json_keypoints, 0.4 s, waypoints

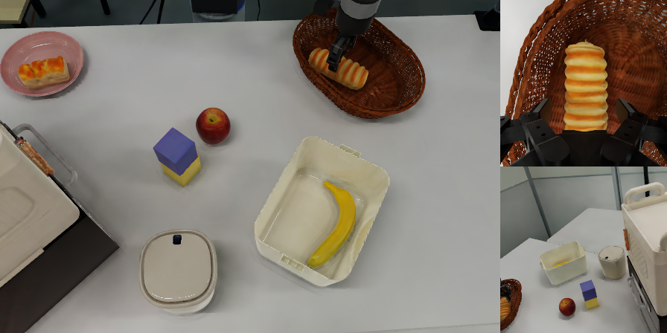R 394 331 79, -1 0 -100, -85 52 1, 78. Camera 1063 111 862, -43 1 -90, -2 100 2
{"arm": {"points": [395.2, 330.9, 199.1, 435.8, 305.4, 78.7, 352.6, 356.4, 79.4]}}

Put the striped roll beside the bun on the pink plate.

{"arm": {"points": [392.0, 333.3, 155.0, 433.1, 307.2, 34.9, 350.7, 359.6, 35.0]}}
